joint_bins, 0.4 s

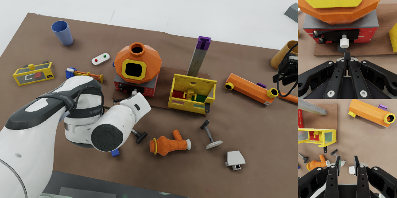R joints 5 -13 -3 -114 14 105 -1, 510 -322 300, 8 25 -96, 2 -97 -25, 31. L joints 38 -24 -75 -149 45 176 -82, 467 122 77, 66 1 -75, -2 -100 -3, 2. Camera 140 4 763, 45 8 -89, 19 -98 1

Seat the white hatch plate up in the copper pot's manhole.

128 128 128 128 128 128 128 91 129 128 128 128 129 128 128 7
